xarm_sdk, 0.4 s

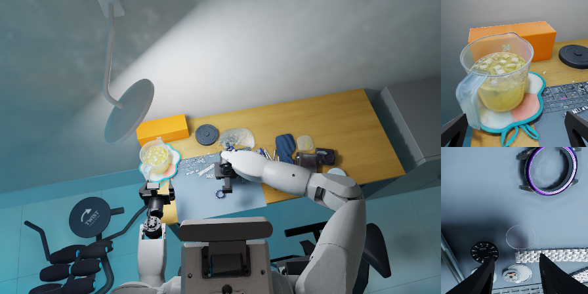R 506 -44 33, 1 0 -100, 3 100 0, 43. L 459 239 138, 95 -2 -32, -3 -100 -2, 89. Camera 45 14 1327, 43 -3 -90, -6 -100 0
right.set_servo_cartesian([506.2, -43.6, 32.9, 179.8, 0.6, 178.2])
right.set_gripper_position(405)
left.set_servo_cartesian([458.9, 239.2, 138.0, -176.5, -71.2, -4.9])
left.set_gripper_position(844)

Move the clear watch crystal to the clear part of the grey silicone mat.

right.set_servo_cartesian([504.0, -42.1, 30.1, 179.8, 0.5, 178.7])
right.set_gripper_position(412)
